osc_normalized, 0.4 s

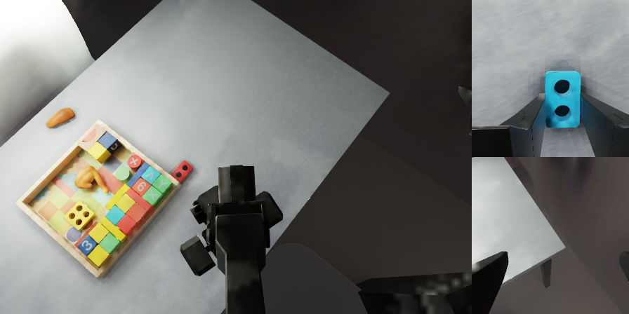R 356 -253 285, 76 -2 -65, -1 -100 2, 86. L 324 168 18, 19 5 -98, 24 -97 0, 23. Camera 222 191 733, 32 -12 -94, -34 -94 0

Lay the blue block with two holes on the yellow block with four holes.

[0.000, 0.000, 0.000, 0.000, 0.000, 0.000, -1.00, 0.002, -0.004, 0.146, 0.000, 0.000, 0.000, 0.58]
